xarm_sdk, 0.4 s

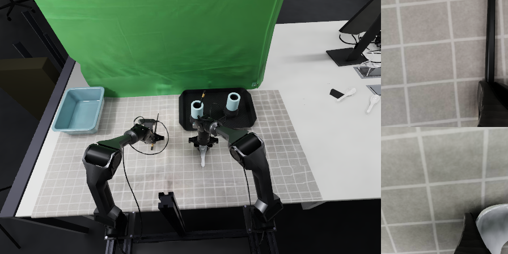R 333 -83 15, -3 0 -100, -7 -100 0, 40. L 393 180 14, 35 -4 -94, -10 -100 1, 6. Camera -146 -21 950, 55 0 -84, -4 -100 -2
right.set_servo_cartesian([332.7, -82.7, 14.6, 179.8, 1.9, -4.3])
right.set_gripper_position(337)
left.set_servo_cartesian([392.7, 179.7, 13.9, 179.5, -20.4, -5.3])
left.set_gripper_position(51)

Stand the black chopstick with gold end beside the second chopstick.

right.set_servo_cartesian([337.8, -85.0, 55.0, 181.8, -0.9, -4.2])
right.set_gripper_position(0)
left.set_servo_cartesian([392.2, 180.2, 24.6, 179.5, -20.4, -5.1])
left.set_gripper_position(0)
